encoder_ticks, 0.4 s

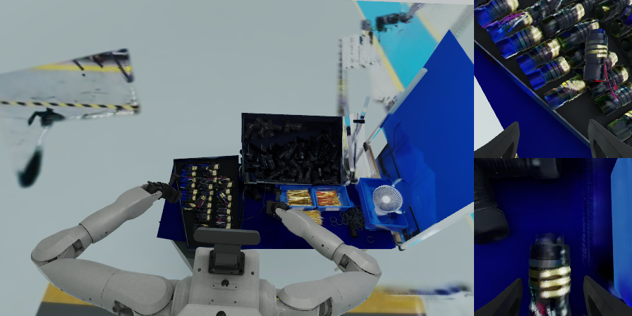R joints -36 -54 68 100 -100 -24 -40, 571 -215 41, 50 16 -85, 2 -98 -17, 53. L joints 66 76 -88 -110 86 44 -6, 547 310 192, 37 -29 -88, -51 -86 7, 58. Camera -89 -34 1488, 56 2 -83, 4 -100 1
1641,1438,2820,3181,906,1780,1597,53,2795,2916,1050,798,3027,2546,1984,58

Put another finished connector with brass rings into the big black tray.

1641,1455,2825,3155,920,1785,1610,52,2795,2916,1050,798,3027,2546,1984,60
